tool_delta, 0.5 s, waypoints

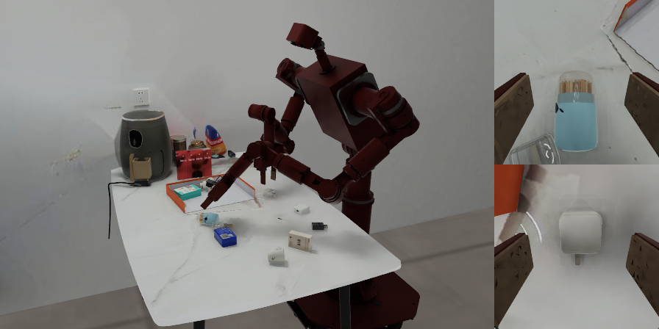R 90 764 1912, -1 100 1, 67 0 74, 58. L -147 750 1649, -62 77 16, 25 0 97, 58. Camera 841, 0 34 94, 100 0 0

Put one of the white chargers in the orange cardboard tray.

R495503555499498499499 L500500500500500500499
